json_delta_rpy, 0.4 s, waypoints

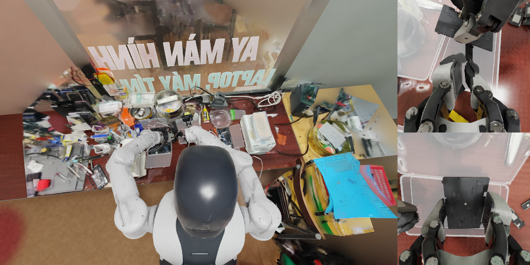R 559 51 47, 47 9 -88, 24 -97 3, 55. L 529 124 46, 30 -84 -46, -94 -34 0, 0. Camera 13 7 1237, 41 0 -91, 1 -100 1

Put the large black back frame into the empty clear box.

{"right": {"position": {"x": -0.1, "y": 0.5, "z": -11.9}, "rotation": {"roll": 0.1, "pitch": -0.3, "yaw": -0.3}, "grip": 0.36}, "left": {"position": {"x": -1.8, "y": 0.9, "z": -2.1}, "rotation": {"roll": 0.4, "pitch": 0.4, "yaw": -0.2}}}
